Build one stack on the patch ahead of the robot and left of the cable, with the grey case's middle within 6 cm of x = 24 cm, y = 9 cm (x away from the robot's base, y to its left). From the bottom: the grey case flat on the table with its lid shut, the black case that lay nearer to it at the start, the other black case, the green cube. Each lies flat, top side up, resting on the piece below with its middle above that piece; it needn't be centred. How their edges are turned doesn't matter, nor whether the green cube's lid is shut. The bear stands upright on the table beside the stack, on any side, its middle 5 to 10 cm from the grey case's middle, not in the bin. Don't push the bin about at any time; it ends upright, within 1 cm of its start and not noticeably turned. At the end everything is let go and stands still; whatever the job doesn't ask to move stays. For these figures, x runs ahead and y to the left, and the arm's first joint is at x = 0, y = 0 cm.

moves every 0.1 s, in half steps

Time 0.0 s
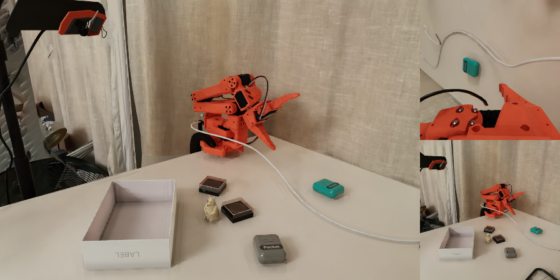C520 R538559401544577454444563554115

R496492473501504513490
R489486450506508528490
R479492436510510533480
R474500433513508532485
R479506455512506522491
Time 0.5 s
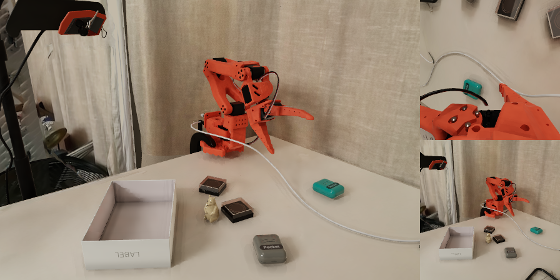C520 R534556389524587457434547559094

R473506457512506518484
R463506447516506523486
R463506450517506518490
R458508454518504516484
R450508456521504516486
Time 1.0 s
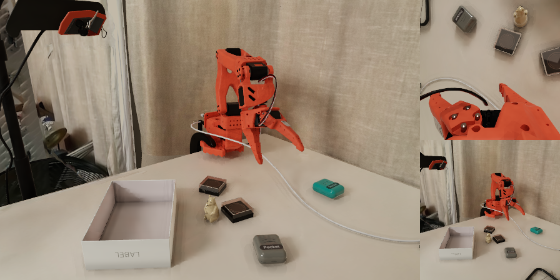C520 R525557375508594466429529564071

R446508455521504511491
R443508459522502510488
R440510464522502507489
R454510475517504504492
R462508482515502503492
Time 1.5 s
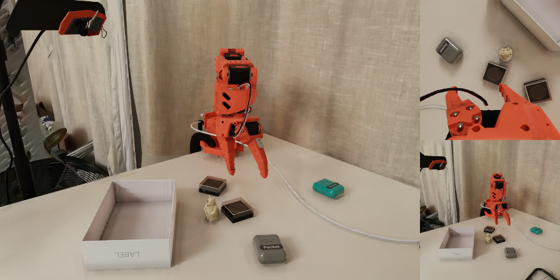C520 R512558365500598480428513568055

R462510485515500503493
R470510490510502499500
R476510494510502499500
R477510495510502499500
R481510497507504500500
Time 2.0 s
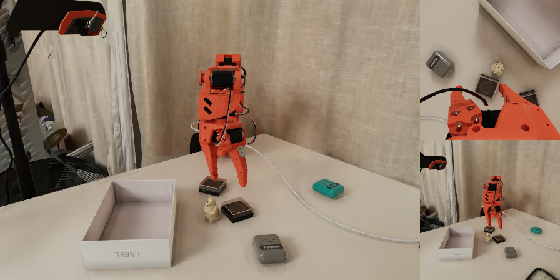C520 R505559362498599487429508569050

R484510499507502500494
R486510500508500498494
R485510497507502500500
R490510501
R492512502
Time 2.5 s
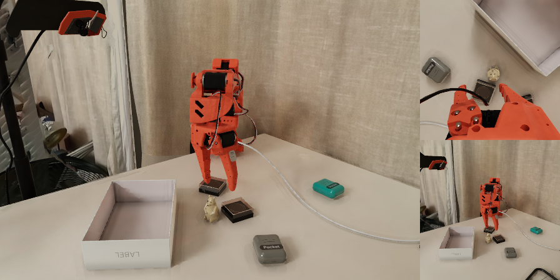C520 R502559361498599489429506570045

R489514502506502499500
R487518501508502498500
R492514502506502499500
R498510503
R498506503
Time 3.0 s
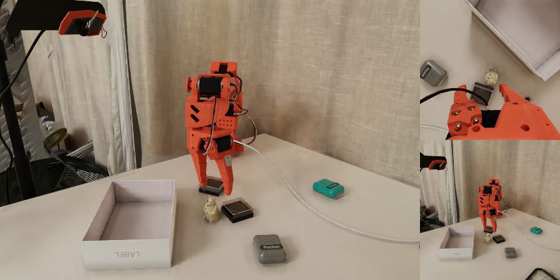C520 R500561361498600491429505570045

R498506503
R498506503
R498508506
R500506504
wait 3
R500506500503500499500
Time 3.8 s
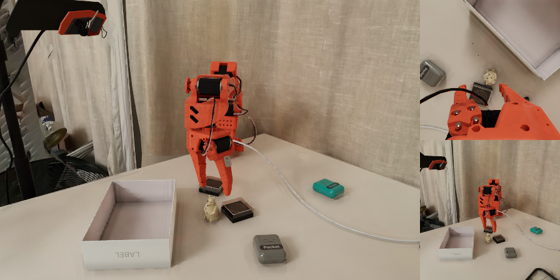C520 R500562361499600492429504570045

R502512501506500499500
R503514499506498499500
R501512498
R501512498503500499500
R501510498
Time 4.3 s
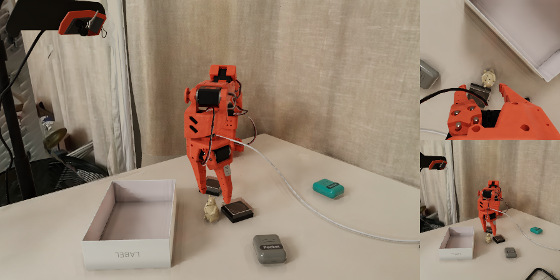C520 R500566362500600498429501571045

R501514498
R500512496
R501512498
R502514501
R500512500
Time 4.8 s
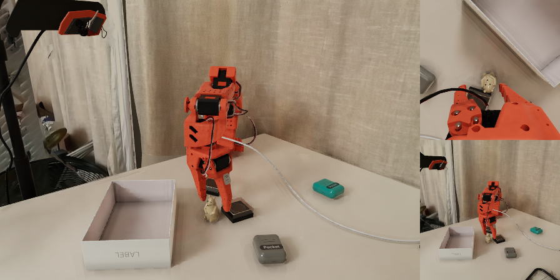C520 R500569362500600498429501571045

R500512500
R500512500
R500512500
R501512498
R501512498
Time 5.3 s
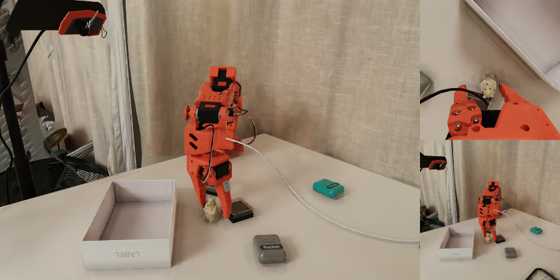C520 R500572362500600497429502571045

R500508500500498500464
R502504501500500500464
R502502501500500500476
R500502500500500500488
R502502501500500500488
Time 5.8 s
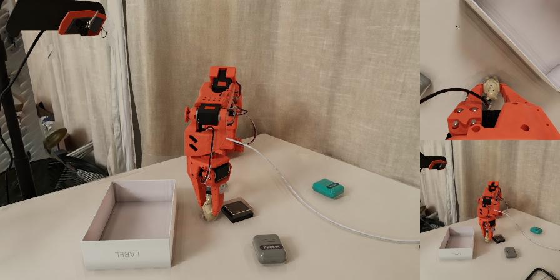C520 R500572362500600497429502570022

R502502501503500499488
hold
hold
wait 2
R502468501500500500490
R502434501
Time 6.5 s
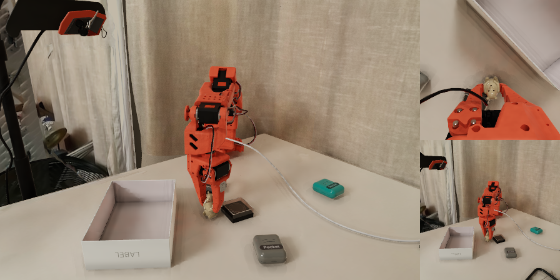C520 R500570363500600501429499570022

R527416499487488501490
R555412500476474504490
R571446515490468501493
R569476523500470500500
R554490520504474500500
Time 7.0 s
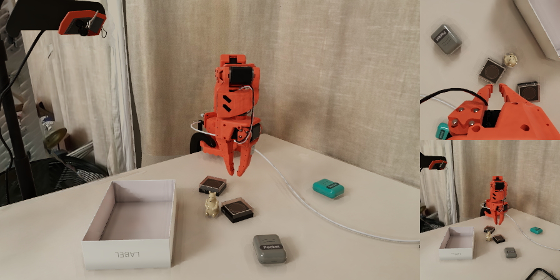C520 R514557366500600494416503554009

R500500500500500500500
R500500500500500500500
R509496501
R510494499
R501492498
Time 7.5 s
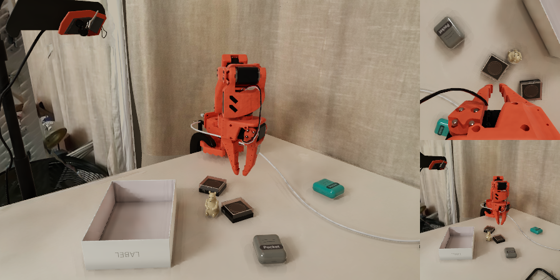C520 R515558366500600496415502553009

R501492498
R483494496496514500511
R466498494497530501511
R457498493497536501518
R457498493496534500512
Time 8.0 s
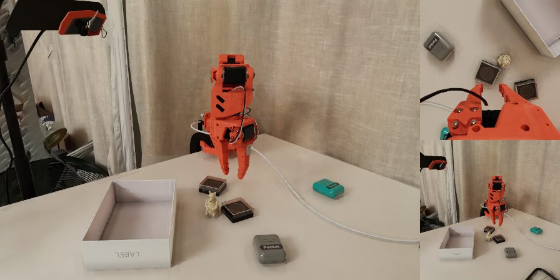C520 R509558366500600496425503566025

R474498495497522501507
R479500496498518499509
R476502496497520501508
R479502499497516501505
R486504500500512500506
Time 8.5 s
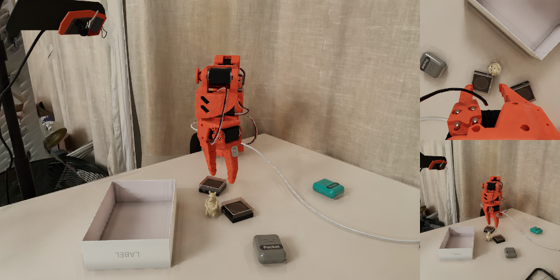C520 R504558365499600495436504576037

R484504499500514500505
R484506499500514500500
R488508500500510500500
R490512501500508500500
R490514501503508499500
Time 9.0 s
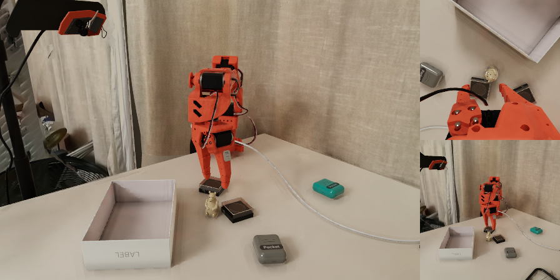C520 R501560365499600495442503581040

R492510502503506499500
R496504500
hold
hold
hold
hold
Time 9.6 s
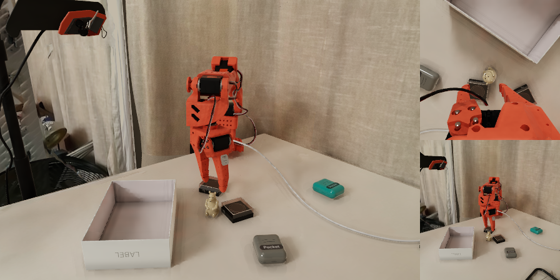C520 R500561365499600497443502582040

R498504499
R498510499
R499516502
R501516503
R501514503503500499500
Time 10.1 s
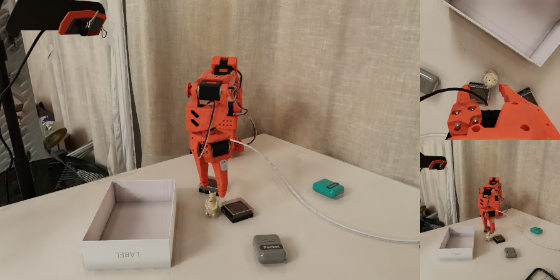C520 R500564365499600495443503582040

R501516503
R501518503
R501518503
R501516503
R500516504
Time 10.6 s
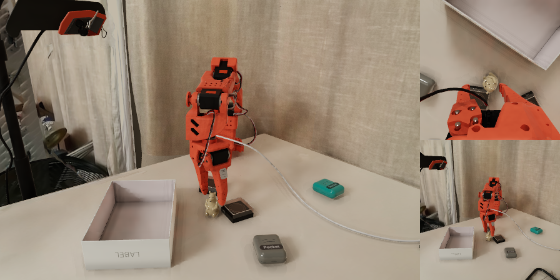C520 R500567365499600496443503582040

R500516504
R498516506503502499500
R497516505
R500512504
R500512504
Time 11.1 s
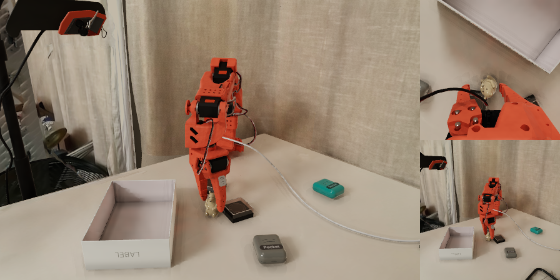C520 R500571365499600496444503583040

R501516503
R501518503
R501510503503500499469
R501504503503500499469
R501502503500500500479
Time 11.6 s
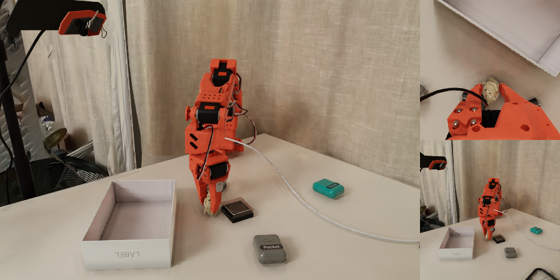C520 R500573365499600496444503583023

R499500502500500500487
R501502503503500499487
R501502503503500499487
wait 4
R500468500
R502434501
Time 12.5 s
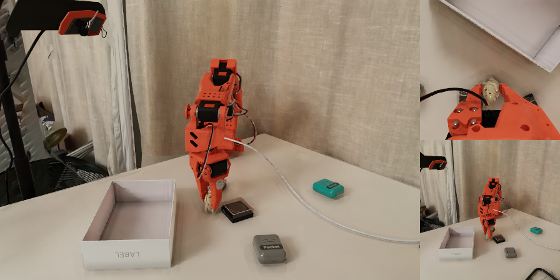C520 R500571367500600501444499583023

R527418499494488501490
R552414500490476501490
R568446509494468501490
R568474513494468501490
R552488515497474501490
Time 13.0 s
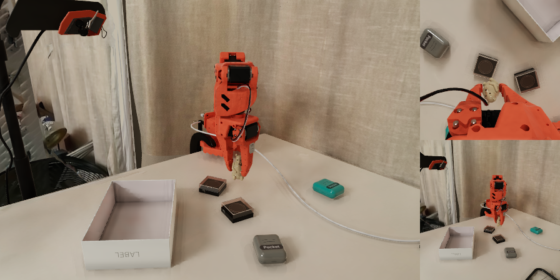C520 R513558369500600499428501570023

R551496521497474501490
R559498526496470500490
R550498523497474501490
R545500527496474500490
R554502535496468500490
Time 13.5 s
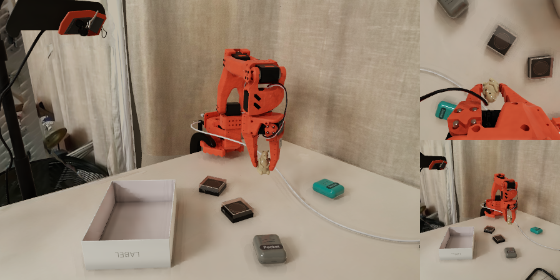C520 R526559376500600499413501550023

R542500527498476499490
R537500531498476499490
R545502541497468498490
R533500531497476498490
R529500533497474498490
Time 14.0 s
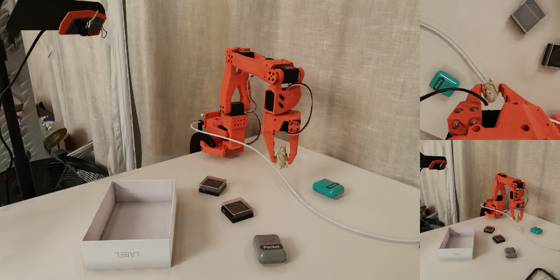C520 R536560385500600500404500529023

R538502548497466498490
R528502535497476498490
R520508535497476498490
R523512549497468498490
R517508537498476499490
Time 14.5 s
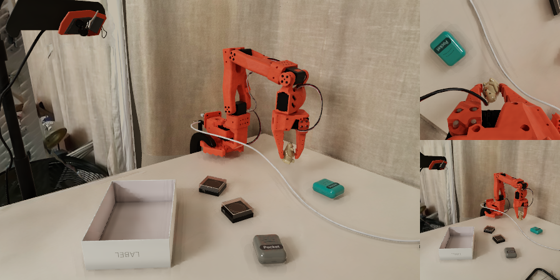C520 R542563396500600500400500504023

R511512526497482498490
R513518528498482496490
R509514523497484498490
R506514513498490496490
R503516509497494498490
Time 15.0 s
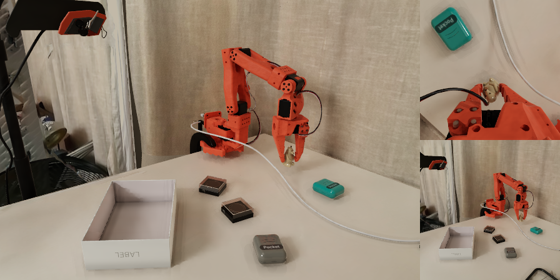C520 R544568401501600499400501493023

R502512508498494499490
R503510507
R504512505
R502512504
R501512503
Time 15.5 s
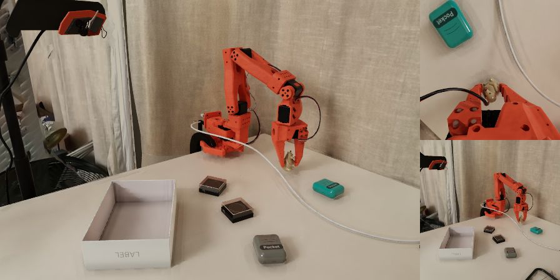C520 R544571402502600498400502491023

R502514501
R502512501
R501506503
hold
hold
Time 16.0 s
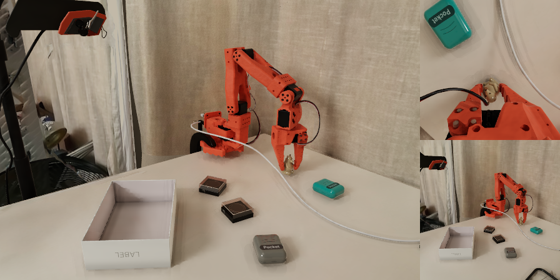C520 R544573402502600498400502491023

hold
hold
hold
hold
hold
R500498500500498500514
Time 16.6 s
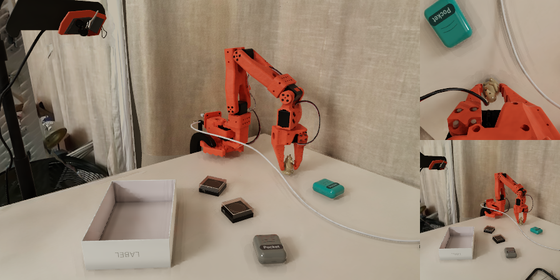C520 R544573402502600498400502490024

R500498500500500500514
R500500500500500500511
hold
hold
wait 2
R497468498
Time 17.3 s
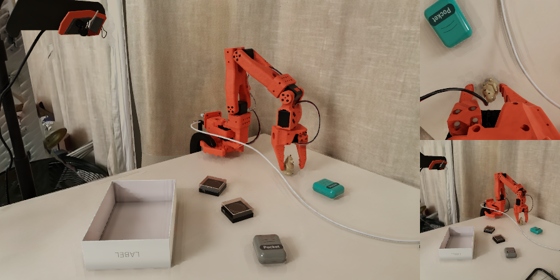C520 R544572403501600500400501490035

R494436498500502500500
R505418482494504494500
R511414469492502490500
R512446445487502487506
R508478429484502487506
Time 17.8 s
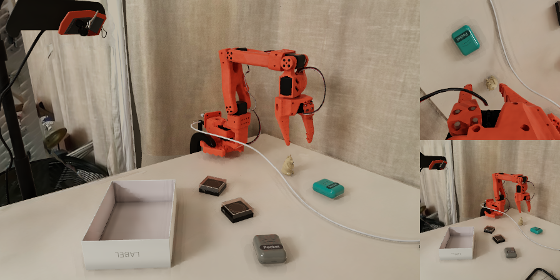C520 R545556396506600494400505492038

R505494427487502491500
R501500425484502492506
R493508426484500492505
R489512426484502495500
R493506455491502496500
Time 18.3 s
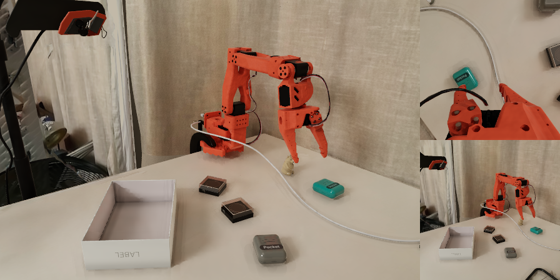C520 R544557379511598482401510492045

R487506454489502498500
R481510438485500497500
R475512429484502499500
R483506456490500501500
R480504458490502501508
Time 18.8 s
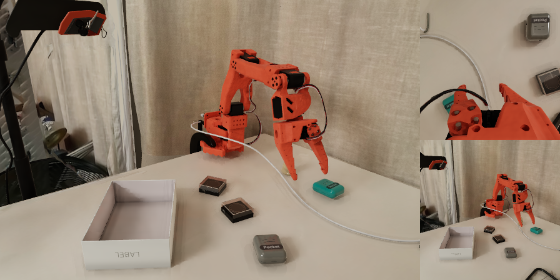C520 R540559366512595472401510491046

R469508442486502500508
R460510433484504502505
R474506459490502501500
R472506463489502502500
R460508448485500505500
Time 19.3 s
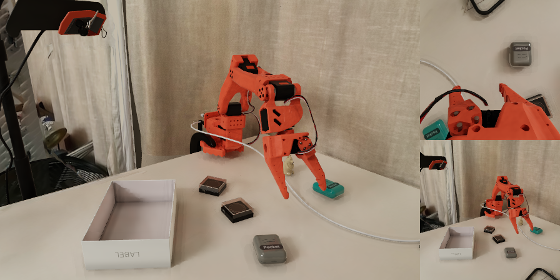C520 R532561354510592462401507492052

R457508448488502504500
R463508457488502504506
R463510462488502504506
R473508475493502503500
R475506479495502504500
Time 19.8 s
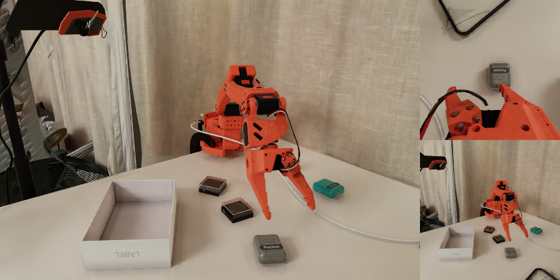C520 R525563344506588454400503493057

R475508479495502504500
R478508486
R485506490496500502500
R483508489
R483508489496502502500
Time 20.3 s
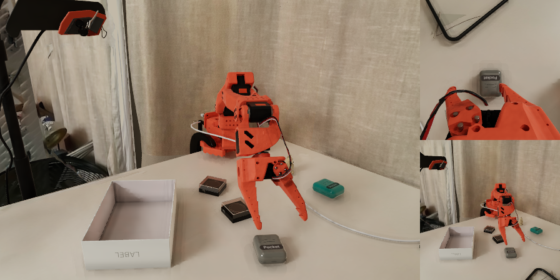C520 R521565341504587452400502494057

R488504492
R489506495
R487510494
R485514493
R487508494
